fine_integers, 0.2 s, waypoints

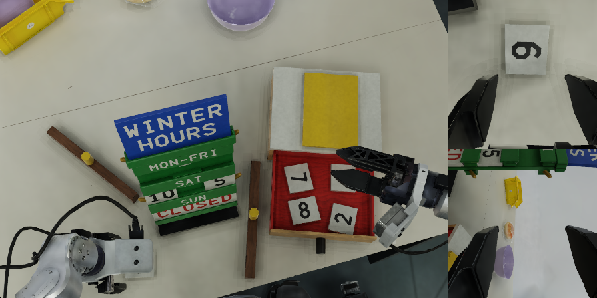R 245 -203 217, 55 83 -13, 21 1 98, 57. L 210 149 36, -8 -27 -96, -98 20 2, 58. Camera 77 9 939, 30 -8 -95, -24 -97 0
24527,-20348,21653,8045,20228,18735,5694,20959,14871,3620,18355,-22405,2381,5762

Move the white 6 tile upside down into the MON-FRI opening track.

24581,-20383,21607,8061,20231,18726,5838,21679,15647,3915,16144,-20113,5443,6232
